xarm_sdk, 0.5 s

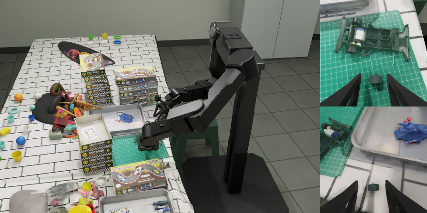R 389 14 40, 70 27 -66, 34 -94 -2, 44. L 457 248 32, -3 -62 -78, -100 6 0, 43. Camera 545 1630 1222, -9 -82 -56, -99 11 0
right.set_servo_cartesian([388.9, 14.4, 39.6, -178.5, -48.6, 18.9])
right.set_gripper_position(372)
left.set_servo_cartesian([456.5, 247.6, 32.0, -179.8, -38.3, -93.5])
left.set_gripper_position(362)

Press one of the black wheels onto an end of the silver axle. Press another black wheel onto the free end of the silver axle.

right.set_servo_cartesian([387.4, 11.5, 16.7, -179.2, -47.3, 19.6])
right.set_gripper_position(376)
left.set_servo_cartesian([454.6, 250.6, 19.1, -179.9, -37.5, -93.2])
left.set_gripper_position(375)
